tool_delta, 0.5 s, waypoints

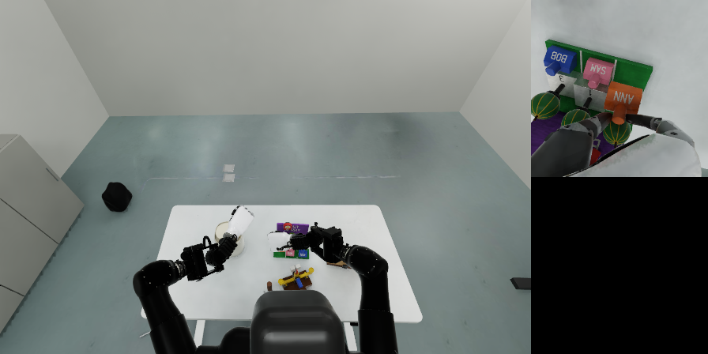R 38 1070 572, 14 92 36, -98 19 -10, 14, tips -25 138 199, -32 171 214, -39 127 163, -60 130 156, -81 134 150. L -124 940 627, -2 84 55, 67 -39 62, 24, tips 29 115 189, 30 176 200, 37 127 148, 58 132 141, 79 136 135. Camera 1126, -2 73 68, 100 3 0

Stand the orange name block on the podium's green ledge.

R504505518500500500486i500500500 L500500500500500500504t500500500i500499500
